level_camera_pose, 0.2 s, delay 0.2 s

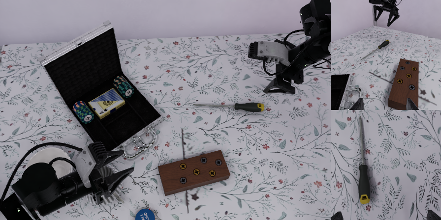R 265 682 496, -46 88 16, 17 -9 98, 95. L -108 648 237, 84 19 51, 52 -2 -85, 45. Camera 811, -2 87 50, 100 2 0
R566671374454588516517491598095 L473662309584519551552498415045

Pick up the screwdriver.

R566672368460591502508501600095 L475659309586516549550499413045
